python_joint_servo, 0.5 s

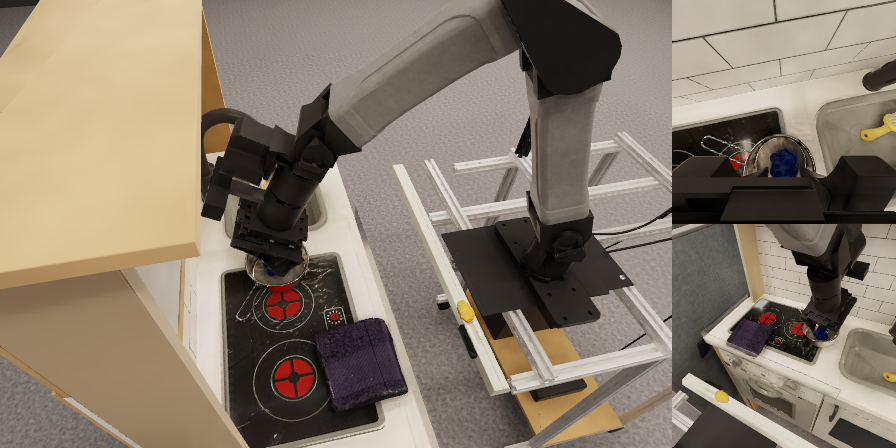R joints -14 111 71 -24 -1 -2, 395 -98 92, 43 -8 -90, -20 -98 0, 48. Camera 396 298 612, -14 -65 -75, -98 21 0
arm.servo_j([-0.249, 1.935, 1.239, -0.427, -0.024, -0.043])
arm.gripper.move(0.048)

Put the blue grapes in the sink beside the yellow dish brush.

arm.servo_j([-0.249, 1.937, 1.235, -0.400, -0.026, -0.033])
